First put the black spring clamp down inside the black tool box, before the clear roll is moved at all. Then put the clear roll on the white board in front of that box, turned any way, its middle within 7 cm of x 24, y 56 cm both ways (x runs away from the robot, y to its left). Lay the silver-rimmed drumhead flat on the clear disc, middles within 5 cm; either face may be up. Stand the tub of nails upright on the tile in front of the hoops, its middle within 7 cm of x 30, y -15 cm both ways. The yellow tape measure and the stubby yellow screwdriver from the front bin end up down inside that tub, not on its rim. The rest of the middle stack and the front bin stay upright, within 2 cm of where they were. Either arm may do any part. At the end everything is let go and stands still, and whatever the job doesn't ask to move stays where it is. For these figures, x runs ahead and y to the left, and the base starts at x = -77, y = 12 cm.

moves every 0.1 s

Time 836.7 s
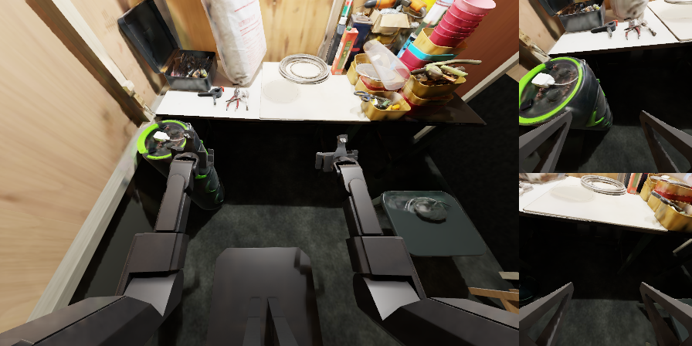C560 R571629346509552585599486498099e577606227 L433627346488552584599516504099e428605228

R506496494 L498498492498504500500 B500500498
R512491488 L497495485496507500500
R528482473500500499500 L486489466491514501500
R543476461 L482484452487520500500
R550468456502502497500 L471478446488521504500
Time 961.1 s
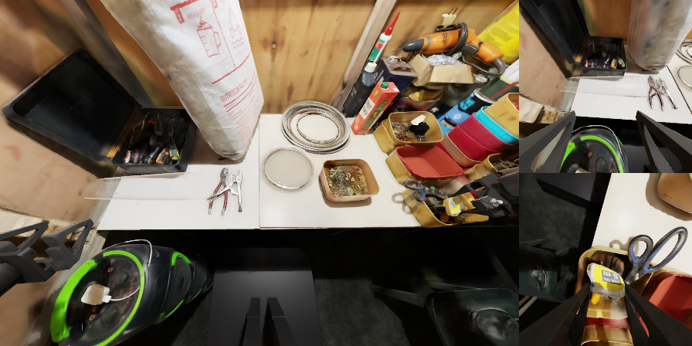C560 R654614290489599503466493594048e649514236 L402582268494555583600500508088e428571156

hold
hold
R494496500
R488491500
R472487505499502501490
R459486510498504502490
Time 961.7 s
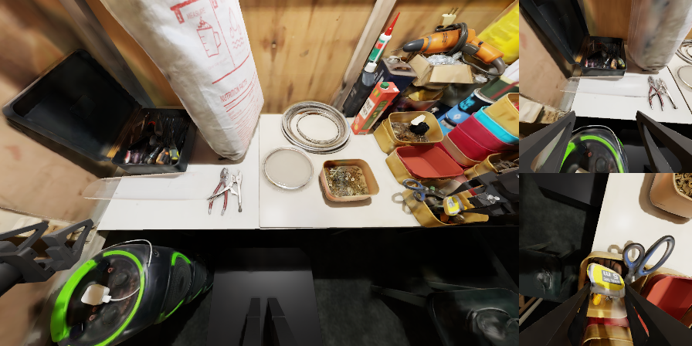C560 R648611290489599502472495596048e648514236 L402582268494555583600500508088e428571156

R445493522498505504490
R439502529497507504490
R435508534496506505490
R438507533496508506490
R445506533496510504490
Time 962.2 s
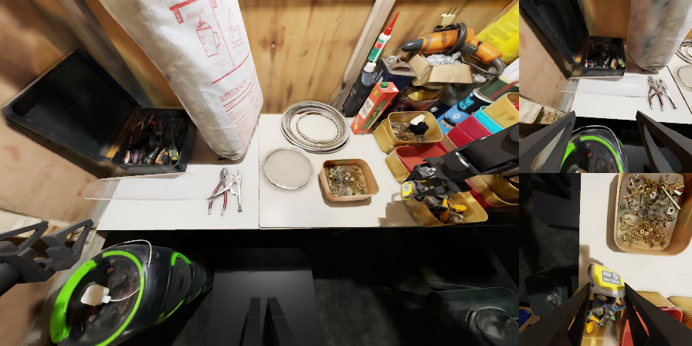C560 R618611302483598497489501599048e646524247 L402582268494555583600500508088e428571156

R450508531495511503490
R448509531495511504490
R449509530495511503490
R451518523494508502490
R453524521495506502490
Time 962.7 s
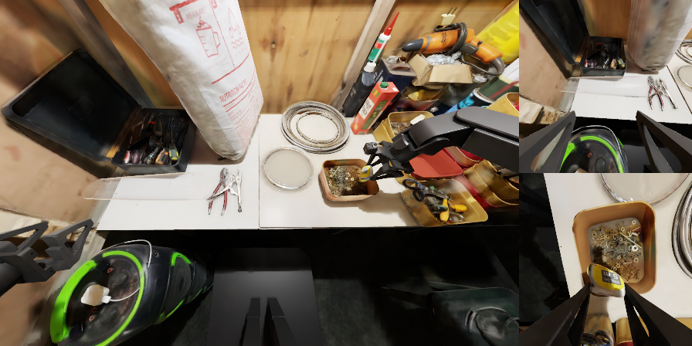C560 R592614317476597494510508599048e639535264 L402582268494555583600500508088e428571156

R461534514496504502490
R471541510
R486542502497501499490
R493542494496500500490
R499532493497500499490e491521502
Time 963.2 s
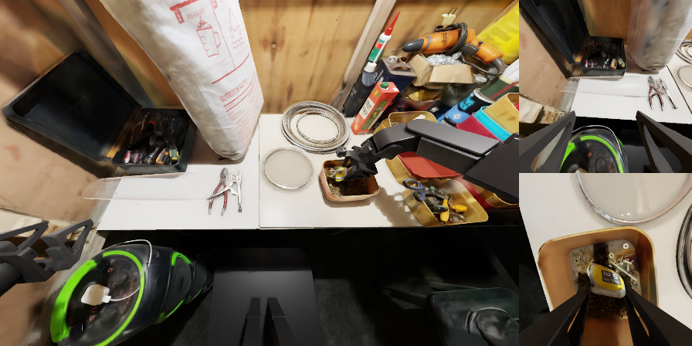C560 R582628323475597495512509599048e631544273 L402582268494555583600500508088e428571156

R499522494497501499490e493517500
R497514496
R497508497
R497506497
R497507496
R497507496
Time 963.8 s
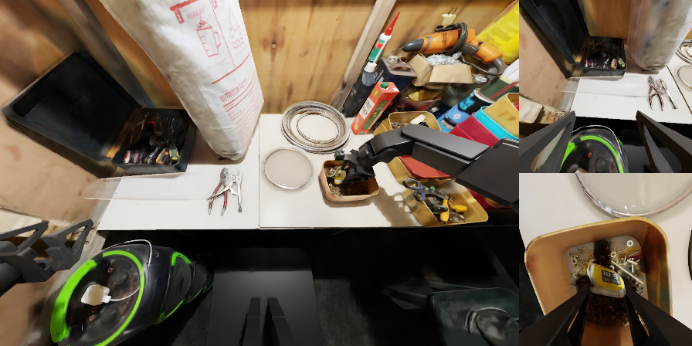C560 R582631323475597494513510599048e630547273 L402582268494555583600500508088e428571156

R497507496
R497505496
R498503497
R499502499
hold
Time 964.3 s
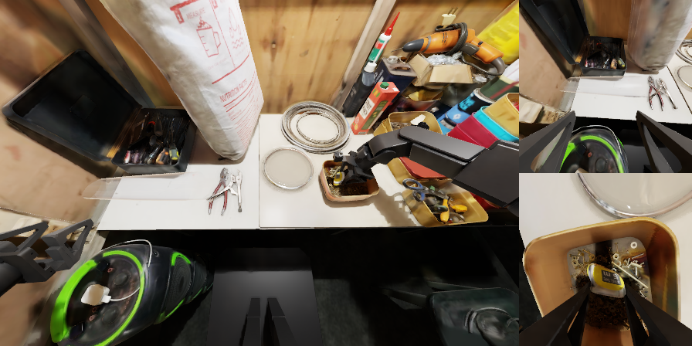C560 R581633322475597493512511599048e630548273 L402582268494555583600500508088e428571156

hold
hold
hold
hold
R500500500500500500514
R500500500500500500514
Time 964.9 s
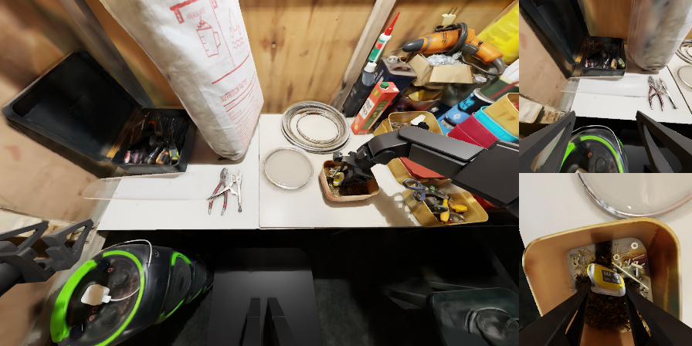C560 R581633322475597493512511599054e629548273 L402582268494555583600500508088e428571156

R500500500500500500510
hold
hold
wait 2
R500490499
R501481498
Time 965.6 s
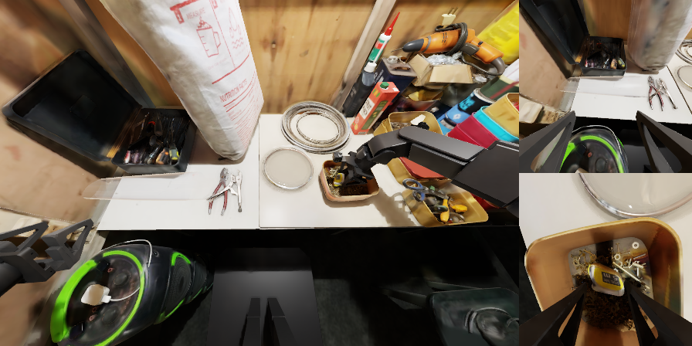C560 R581632321475596491512512599059e630547272 L402582268494555583600500508088e428571156

R508466494502498498500
R522456489503498495500
R541461484506496490500
R553475476508494486500
R558485468507493484500
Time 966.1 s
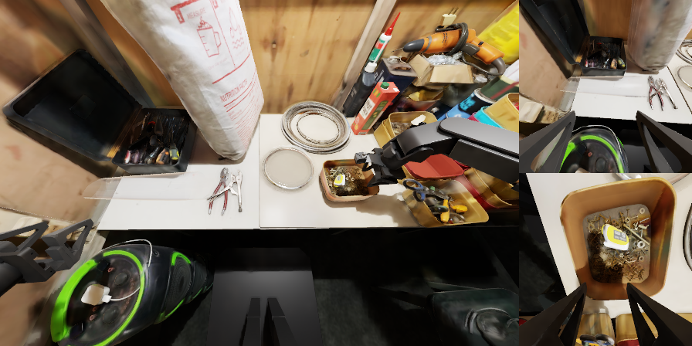C560 R598618314493600499507502600059e640535261 L402582268494555583600500508088e428571156

R558488465507493484500
R557491463506493485500
R557489463506493485500
R558490467505495485500
R558492468504496487500
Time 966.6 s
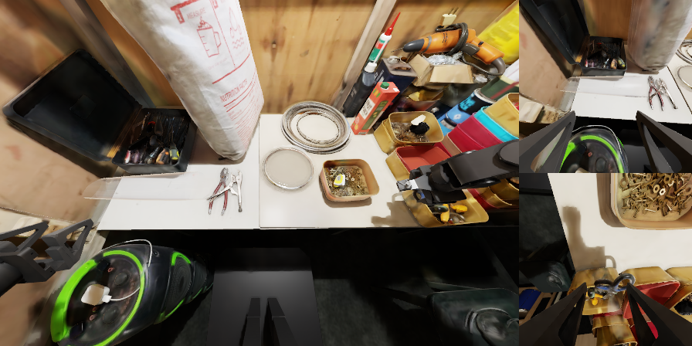C560 R630614300520597513493488599059e647522243 L402582268494555583600500508088e428571156

R560498475502497493493
R564502478499499496493
R572506484499503496488
R575507485499504498492
R574509485498504497491
